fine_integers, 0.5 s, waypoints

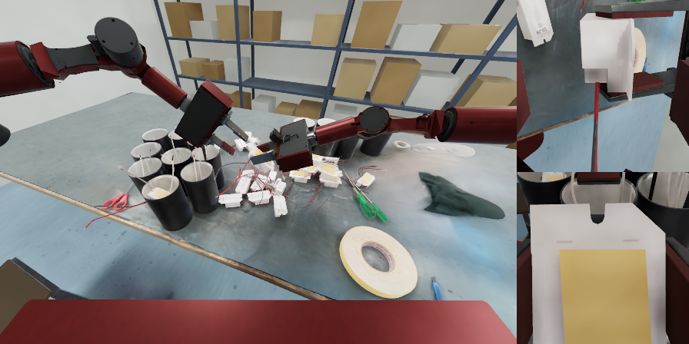R 497 2 251, 13 89 -43, 99 -15 0, 42. L 504 59 284, -11 -76 -64, -10 -64 77, 57. Base. Head 0 42. Camera 92 1 548, 74 0 -67, 0 -100 1
49679,184,25090,-16621,-14340,-10460,4202,50401,5887,28367,22641,-1694,-718,5675,0,0,0,-1,7329

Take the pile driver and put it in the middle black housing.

49692,182,25093,-16628,-14331,-10463,0,50465,4766,27821,22592,-1659,-669,5650,1,6,-1,-1,7305
